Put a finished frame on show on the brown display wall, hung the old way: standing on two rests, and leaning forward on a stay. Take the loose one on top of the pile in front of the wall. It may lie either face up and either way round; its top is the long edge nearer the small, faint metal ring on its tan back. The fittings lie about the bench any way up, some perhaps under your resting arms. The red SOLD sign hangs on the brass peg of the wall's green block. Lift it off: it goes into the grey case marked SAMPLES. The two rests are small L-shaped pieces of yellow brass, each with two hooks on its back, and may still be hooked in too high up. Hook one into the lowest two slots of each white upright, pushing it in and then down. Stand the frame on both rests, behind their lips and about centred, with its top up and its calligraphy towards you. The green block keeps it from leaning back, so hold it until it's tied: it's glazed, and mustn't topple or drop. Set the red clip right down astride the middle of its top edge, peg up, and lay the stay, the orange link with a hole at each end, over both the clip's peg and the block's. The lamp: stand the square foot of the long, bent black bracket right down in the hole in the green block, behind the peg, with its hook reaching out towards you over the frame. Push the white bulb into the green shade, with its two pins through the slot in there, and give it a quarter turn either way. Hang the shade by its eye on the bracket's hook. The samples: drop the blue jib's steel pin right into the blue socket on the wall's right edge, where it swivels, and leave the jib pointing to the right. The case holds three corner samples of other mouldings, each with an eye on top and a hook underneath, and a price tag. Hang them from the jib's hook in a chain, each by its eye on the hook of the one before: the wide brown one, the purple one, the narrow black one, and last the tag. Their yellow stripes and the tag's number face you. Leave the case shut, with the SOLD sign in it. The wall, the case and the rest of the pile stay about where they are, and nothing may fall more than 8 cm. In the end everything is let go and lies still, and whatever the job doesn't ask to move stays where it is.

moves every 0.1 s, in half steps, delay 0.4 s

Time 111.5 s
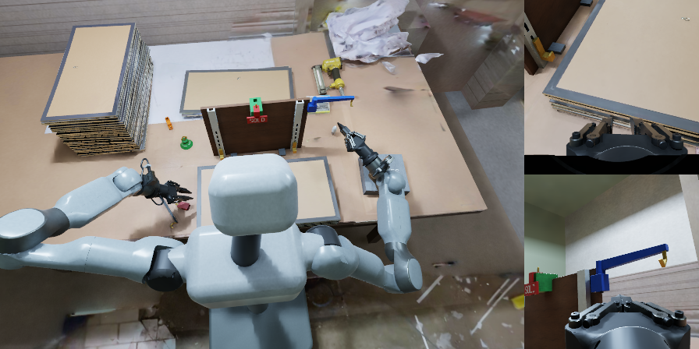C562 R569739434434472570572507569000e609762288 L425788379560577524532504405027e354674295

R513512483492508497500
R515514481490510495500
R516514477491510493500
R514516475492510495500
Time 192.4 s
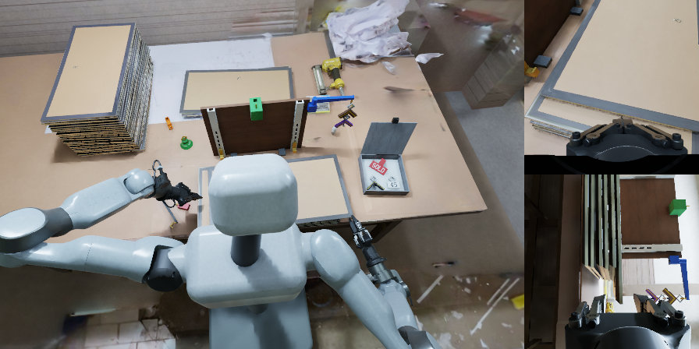C562 R585793356467500594500400500042e594720232 L437785375560577523532503405000e354674296

R495500510
R495500510
R495498510
R495498510
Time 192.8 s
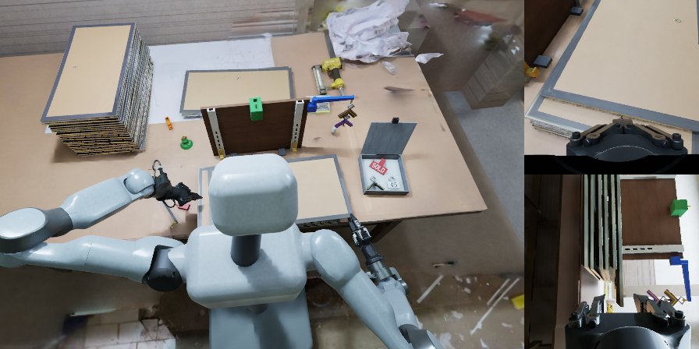C562 R584793358466500594500400500042e595720232 L437785375560577523532503405000e354674296

R495498510
R495500510
R495500510
R496498506
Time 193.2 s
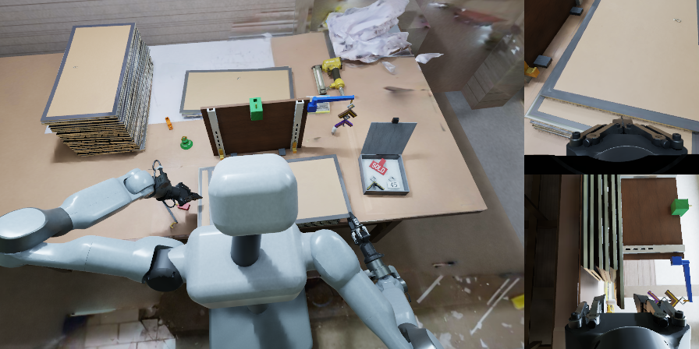C562 R583793360466500594500400500042e595721233 L437785375560577523532503405000e354674296

hold
hold
hold
R500500500500498500460
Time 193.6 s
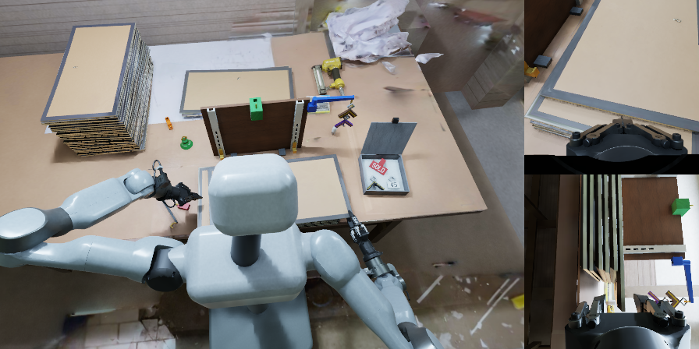C562 R583793361466500594500400500042e595722233 L437785375560577523532503405000e354674296

R500500500500498500460
R502500500500500500470
R502500500500500500490
R502500500500500500490
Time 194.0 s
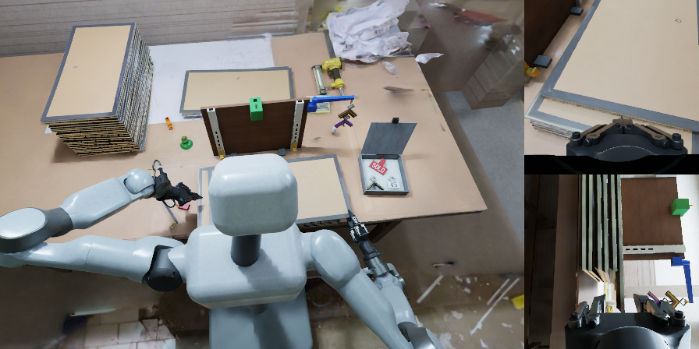C562 R582793362466500594500400500036e596722233 L437785375560577523532503405000e354674296

R502500500500500500490
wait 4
R500474498488500499490 L484456501506506502530
R498446498476502496490 L468412504512512503530
R492428497474500496490 L459392511518512505523
R490428497474500496490 L457392509519512507506
R490430501474500496490 L470390506516512505500
